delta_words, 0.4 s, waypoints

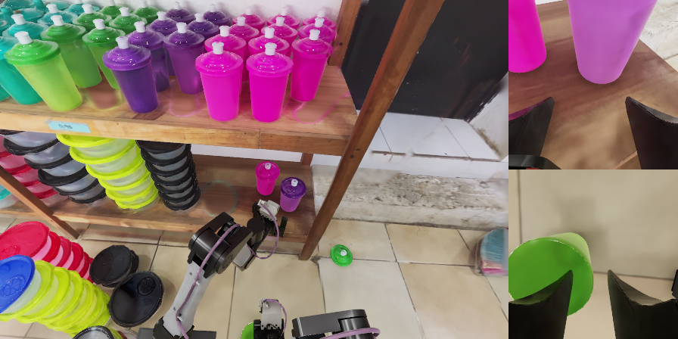R 70 934 92, -3 83 56, 100 0 4, 41. L 113 823 486, 54 10 83, 84 -5 -54, 87. Camera 849, 2 75 66, 100 -3 0

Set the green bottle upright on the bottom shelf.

R right 1 away 5 tipaway 1 ccw 1 tipright 1 close 1 L left 84 up 10 near 23 tipaway 2 cw 25 tipleft 1 open 1
